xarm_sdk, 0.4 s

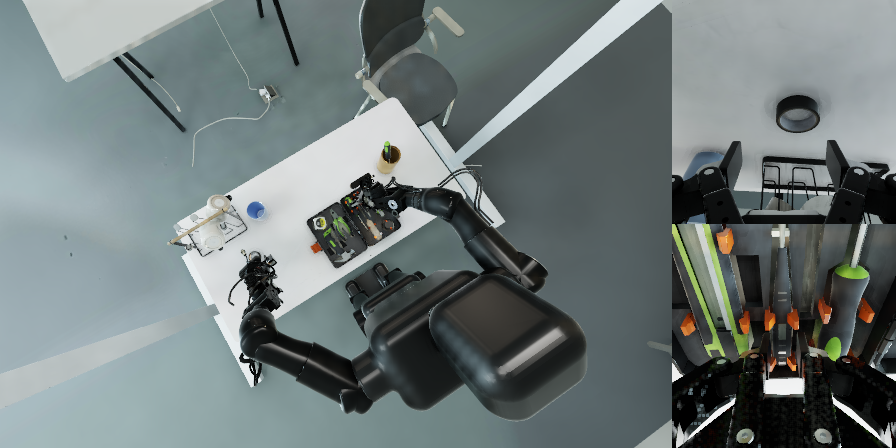R 452 -115 31, 31 6 -95, -2 100 5, 24. L 429 393 85, 51 8 -86, -15 99 0, 69. Camera 259 119 1180, 13 -7 -99, -53 -85 -1
right.set_servo_cartesian([451.9, -114.8, 31.2, 176.8, 18.2, -179.8])
right.set_gripper_position(236)
left.set_servo_cartesian([429.1, 393.5, 84.7, -179.8, 31.0, -171.1])
left.set_gripper_position(667)

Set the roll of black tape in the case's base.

right.set_servo_cartesian([457.5, -124.4, 73.4, 173.3, 19.9, -187.6])
right.set_gripper_position(538)
left.set_servo_cartesian([468.6, 415.2, 65.0, -179.8, 31.2, -171.2])
left.set_gripper_position(676)
